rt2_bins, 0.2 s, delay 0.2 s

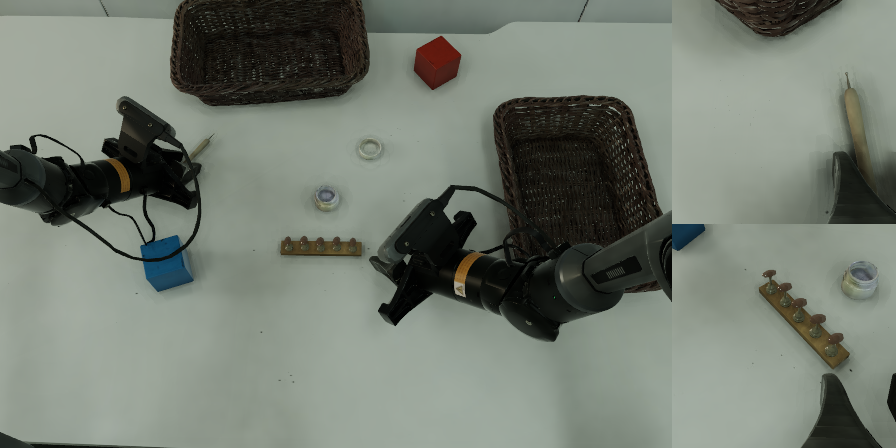R 300 -39 65, 48 61 -63, 78 -62 0, 31. L 466 257 11, 60 -41 -69, -57 -82 0, 29. Camera 0 6 751, 45 3 -90, 2 -100 -3

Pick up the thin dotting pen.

0 128 128 128 128 128 128 177 129 127 129 127 126 127 193
